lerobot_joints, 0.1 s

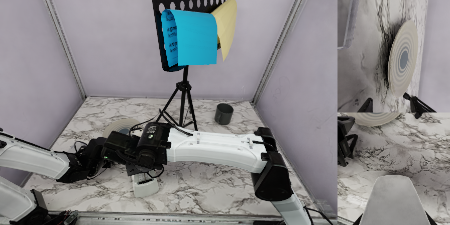R joints 82 129 126 -69 29 57, 158 84 153, 52 19 -83, 34 -94 0, 60. L joints -44 83 19 25 -36 -113, 293 252 48, 86 -1 -51, 51 -6 86, 46. Camera -161 -4 633, 77 0 -64, 2 -100 2
{"right_j1.pos": 82.0, "right_j2.pos": 129.4, "right_j3.pos": 126.0, "right_j4.pos": -69.0, "right_j5.pos": 28.9, "right_j6.pos": 56.8, "right_grip.pos": 64, "left_j1.pos": -43.8, "left_j2.pos": 83.3, "left_j3.pos": 19.3, "left_j4.pos": 24.6, "left_j5.pos": -36.1, "left_j6.pos": -113.2, "left_grip.pos": 49}

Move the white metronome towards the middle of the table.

{"right_j1.pos": 81.8, "right_j2.pos": 131.2, "right_j3.pos": 126.6, "right_j4.pos": -69.9, "right_j5.pos": 29.0, "right_j6.pos": 57.7, "right_grip.pos": 20, "left_j1.pos": -46.0, "left_j2.pos": 84.2, "left_j3.pos": 18.8, "left_j4.pos": 28.0, "left_j5.pos": -38.1, "left_j6.pos": -114.8, "left_grip.pos": 49}
